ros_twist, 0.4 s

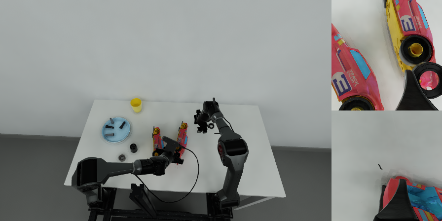R 391 -200 109, 1 14 -99, -97 -23 -4, 54. L 213 -57 149, 57 -28 -77, -42 -91 2, 37. Camera -134 -39 1023, 57 3 -82, 5 -100 -1

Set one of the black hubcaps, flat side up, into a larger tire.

right_twist: {linear: {x: 0.058, y: -0.087, z: -0.050}, angular: {x: -0.38, y: -0.02, z: 0.01}}
right_gripper: {position: 0.055}
left_twist: {linear: {x: 0.015, y: -0.010, z: -0.015}, angular: {x: 0.03, y: -0.01, z: 0.00}}
left_gripper: {position: 0.026}
